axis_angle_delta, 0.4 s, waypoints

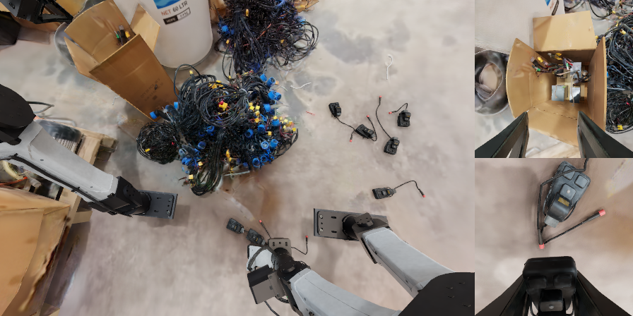R -111 -125 96, 2 0 -100, 99 12 1, 42. L 435 472 465, 52 -10 -85, -61 -74 -29, 49. Camera 49 -2 738, 23 7 -97, 10 -99 -4

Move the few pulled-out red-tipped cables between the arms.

right position: -1.7 -0.8 -4.1; rotation: -0.28 0.10 -0.95 1.8; gripper: 0.0
left position: 0.0 0.0 0.0; rotation: -0.81 0.01 -0.59 0.1; gripper: 5.0
